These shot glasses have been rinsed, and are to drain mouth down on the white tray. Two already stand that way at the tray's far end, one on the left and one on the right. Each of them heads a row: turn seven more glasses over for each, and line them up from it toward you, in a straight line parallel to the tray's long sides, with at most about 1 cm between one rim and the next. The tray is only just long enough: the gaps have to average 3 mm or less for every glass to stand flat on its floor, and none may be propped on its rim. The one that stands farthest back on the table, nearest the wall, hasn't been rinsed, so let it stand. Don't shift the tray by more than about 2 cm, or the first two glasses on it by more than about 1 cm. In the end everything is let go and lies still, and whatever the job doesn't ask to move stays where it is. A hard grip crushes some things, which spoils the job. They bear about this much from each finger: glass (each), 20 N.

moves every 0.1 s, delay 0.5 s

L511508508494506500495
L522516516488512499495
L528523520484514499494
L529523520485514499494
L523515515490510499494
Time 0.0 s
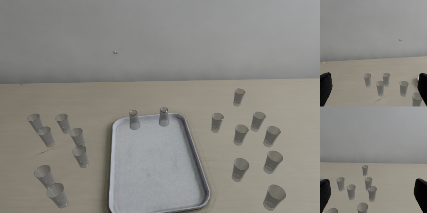C539 R566559298503506600600499497100 L418558297498503600600509502100

L522517513490509499494
L523522513488509499494
L521520511488508499494
L521522510488507499494
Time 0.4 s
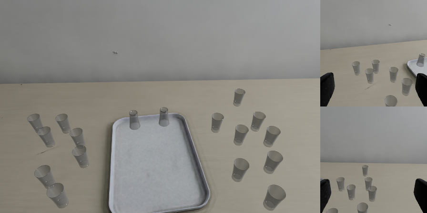C539 R566559298503506600600499497100 L425567301510522597599509488092

L522524508487507499494
L520522507488506499494
L517520506489505500494
L514518506490504500494
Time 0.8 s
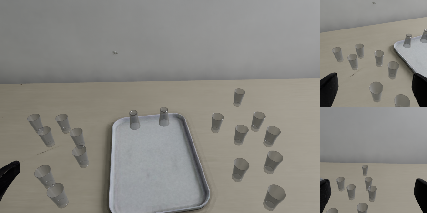C539 R566559298503506600600499497100 L432576304520537591597508476084

L512515506491503501494
L510512506493502500494
L508506505496502500494
L506505504497501500494
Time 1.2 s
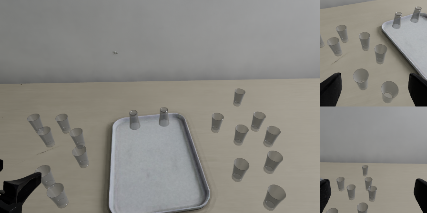C539 R566559298503506600600499497100 L437585304525551582595505468075

L506505504497501500494
L505506504497501501494
L504505504497501501494
L504505504497501501494
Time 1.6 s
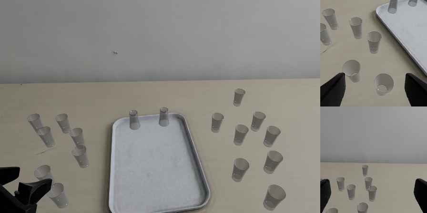C539 R566559298503506600600499497100 L440591305526560575594503465067

L504505504496500500494
L504504503497500500494
L504502502498500500494
L503501501499501500494
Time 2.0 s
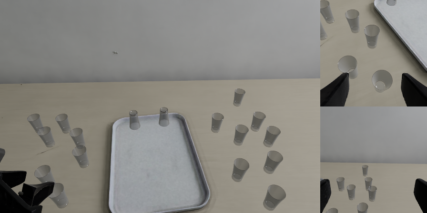C539 R566559298503506600600499497100 L440593305526564572593503464058

L502500502
L502500502
L501500502
hold
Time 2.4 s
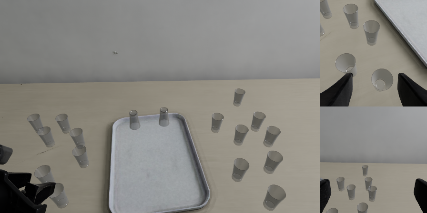C539 R566559298503506600600499497100 L441595305525567570593502464050

hold
hold
hold
hold
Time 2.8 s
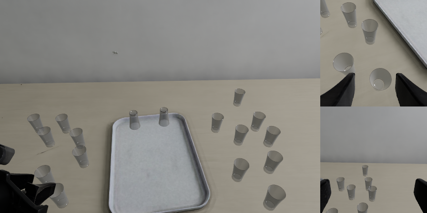C539 R566559298503506600600499497100 L441595305526567570593502464047

L505512502
L510523505500502500500
L509526507502502501495
L506525507502502500495
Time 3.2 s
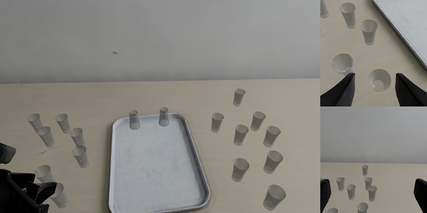C539 R566559298503506600600499497100 L442595305526567569593502463047

L504517506503502500494
L502512504502501500495
L501506501
L500503498
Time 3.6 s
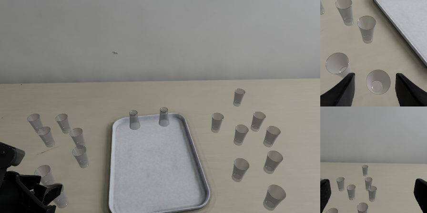C539 R566559298503506600600499497100 L444602307527569568593501462044

L500501497
L499500498
L499500497501501500495
L499500497501501500495
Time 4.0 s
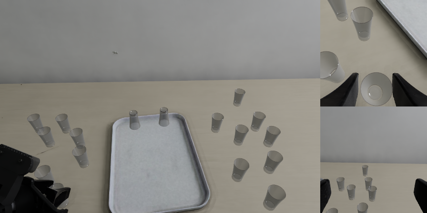C539 R566559298503506600600499497100 L445607309527568568592501462038

L500500498500501500494
L500500499500500500495
hold
hold
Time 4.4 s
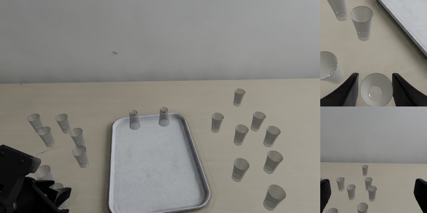C539 R566559298503506600600499497100 L445607309528567568592501462036

hold
R489504510495495503495 L500487501500497495507
R478507520489489506495 L501474502500495490500
R469509526488486509494 L506466506500494486500
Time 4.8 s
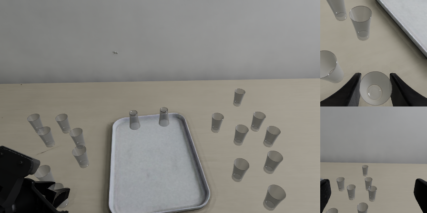C539 R566559298503506600600499497100 L445607309528567569592501461033

R466505527490487511494 L512463511501495486500
R471501523493489510494 L513466513501496488500
R471500524494492511494 L515469515500496488500
R469501525493493513494 L518471516498495487500
R471500524494494513494 L518474515498496488500
R471500526493496515494 L521475516497496487500
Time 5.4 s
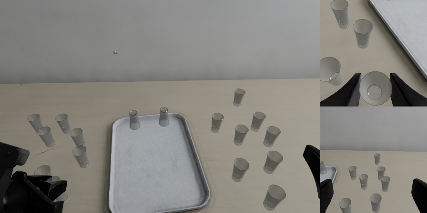C539 R557565303489522597599506510091 L447598310532563571593491466032

R469502528492497517494 L524477518495495486500
R473501523494498514494 L521481515496496489500
R472500523494499515494 L522485516494495487500
R469502526492500517494 L525487518493495486500
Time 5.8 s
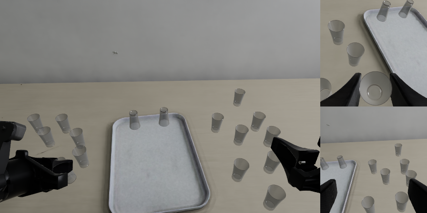C539 R547567310477530592596520517083 L452589315536559572593477472032

R478500521494501515494 L519490514494496489500
R477500521494502516494 L520491514494496487500
R473502522492502518494 L523492515493495485500
R468502524491503521494 L527492517493495482500
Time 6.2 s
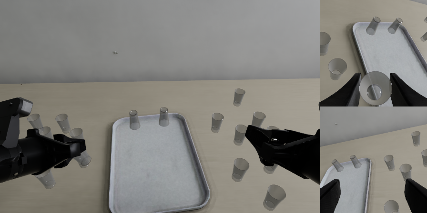C539 R539569317469535588591537517074 L459583320541557572590463478032

R467502523490503523494 L528489518494495479500
R467503520490503523494 L527489517494495478500
R467503518490503522494 L527489516494496478500
R467503515491501521494 L525490514494496478500
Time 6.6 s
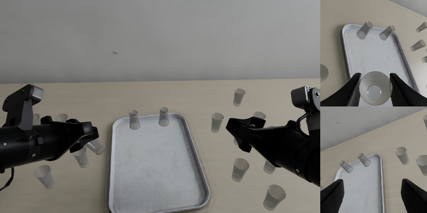C539 R531571324465540585584554510066 L466581324544556570585449487032

R468503514491501521494 L524492513495496478500
R469502512492500521500 L522493512495496477500
R470501510493500520500 L522493511495496477500
R472499508494499520500 L520492510494495477500
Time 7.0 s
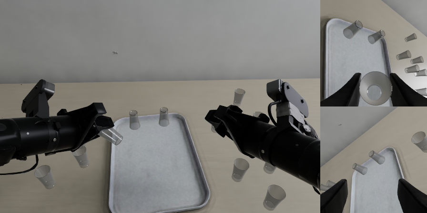C539 R522573331459541581567574497057 L474579330551552568572430499032

R473498507494499521500 L519492509494494477500
R475497506494499521500 L518493507494493477500
R477496505494498520500 L517494506495493478500
R483495504497498515500 L512494505497495484500
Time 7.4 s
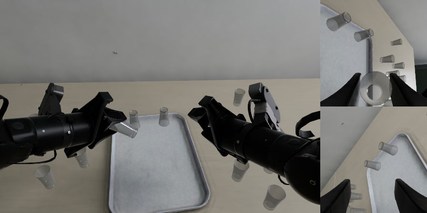C539 R513575335451540578549586486052 L480579333559544567554416508032

R485495503497498513500 L510495503497496486500
R486495502497498512500 L509497502497496487500
R486495502497498513500 L509498501497496487500
R489496502499498510500 L506498501498496490500
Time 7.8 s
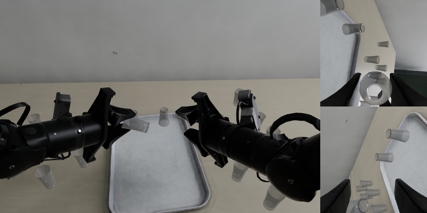C539 R507575337444535575528593478052 L486579334564536568532407518032

R489495501498498510500 L506498501498496490500
R489495501498498511500 L507499500497496489500
R488495501497498512500 L507499500497496488500
R491495501499498508500 L505498500498497492500
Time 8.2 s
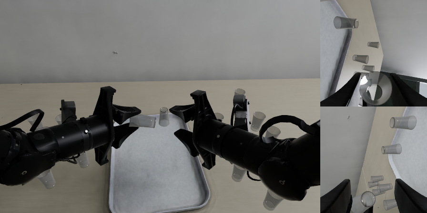C539 R504575337439531573515595473052 L489578335565529570518404523032

R493495501500498504500 L503497501499498495500
R495496502 L502497501
R496496502 L502497501
R496497501 L502497500
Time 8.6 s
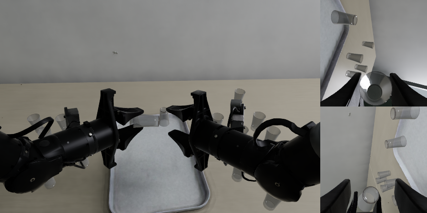C539 R502575338435526572504595469052 L491578335565525572507404527032

R496497501 L502497500
R497498501 L501498501
R498499501 L501498501
hold
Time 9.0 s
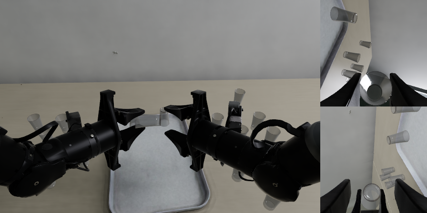C539 R501574338434525571502595468052 L491578335565524572504404528032

hold
hold
hold
R491499500501500500495
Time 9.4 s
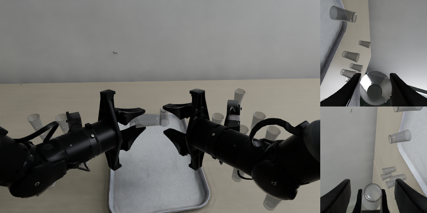C539 R501574338433524570502595469052 L491578335565523573503404528032

R481499499501500500495
R480500500501500500494
R486501502500502500494
R495503502499502499494
R500503502499502499494
R502504502499502498494
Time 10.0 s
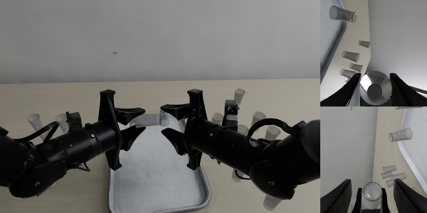C539 R497573337432523569502595470048 L491578335565523573503404528032

R502503502499502498494
R503503502499501499494
R503503501499501499494
R502502500499501499494
